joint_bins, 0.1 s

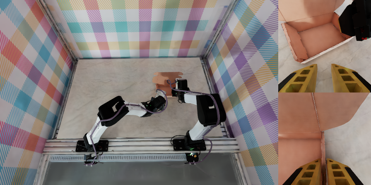R joints 6 96 40 7 4 5, 391 -276 33, 65 -1 -76, -1 -100 0, 6. L joints -63 126 73 15 -23 -24, 311 -157 41, 68 -47 -57, -51 -86 11, 23. Camera -162 0 963, 50 0 -86, -1 -100 -1

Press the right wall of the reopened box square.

128 128 128 128 128 128 8 128 128 129 127 128 128 63
